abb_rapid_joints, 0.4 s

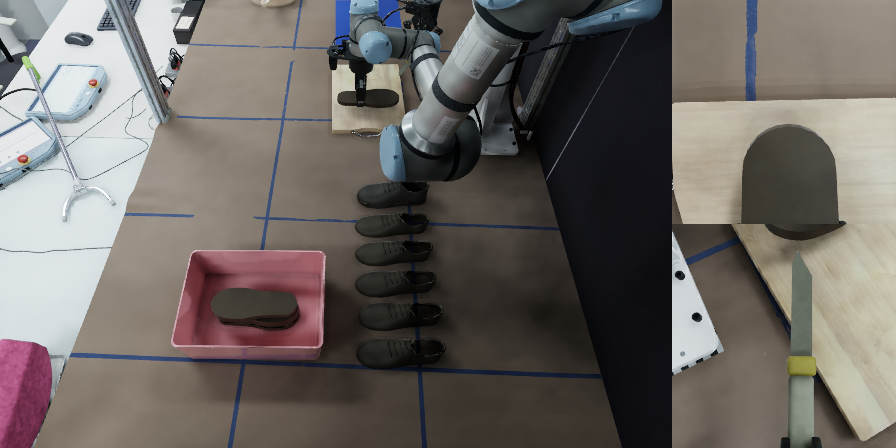R joints 0 -100 130 -61 82 27, 159 -250 98, 12 23 -97, 89 -46 -1, 17. L joints -21 -143 -84 -87 -104 -77, 351 -43 66, 0 0 -100, 2 -100 0, 63. Camera 382 1123 1031, 2 -57 -82, -100 -3 -1
T_ROB_R: MoveAbsJ [-0.2,-100.3,129.6,-61.5,82.1,27.1], vmax, fine, tool0;
T_ROB_R: g_MoveTo 17.3;
T_ROB_L: MoveAbsJ [-20.7,-142.9,-84.2,-87.4,-103.8,-77.3], vmax, fine, tool0;
T_ROB_L: g_MoveTo 63.5;

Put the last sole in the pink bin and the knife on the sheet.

T_ROB_R: g_MoveTo 0.3;
T_ROB_L: MoveAbsJ [-20.8,-142.8,-84.4,-87.4,-103.8,-77.3], vmax, fine, tool0;
T_ROB_L: g_MoveTo 23.3;
